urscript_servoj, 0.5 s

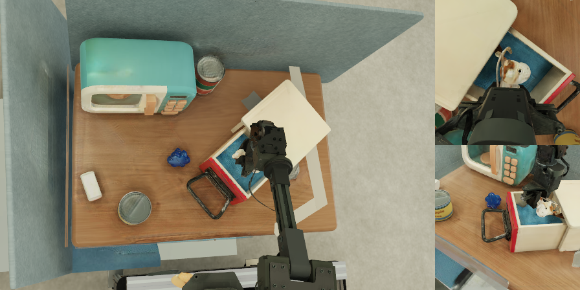R joints -6 14 16 -3 62 98, 315 -38 91, 2 -2 -100, -97 23 -3, 18. Camera 138 258 932, 22 -27 -94, -1 -96 27
servoj([-0.1115, 0.2360, 0.2712, -0.0477, 1.0793, 1.7100])
rq_move(163)

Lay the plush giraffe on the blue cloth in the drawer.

servoj([-0.1228, 0.2768, 0.3061, -0.0341, 1.0299, 1.7005])
rq_move(187)
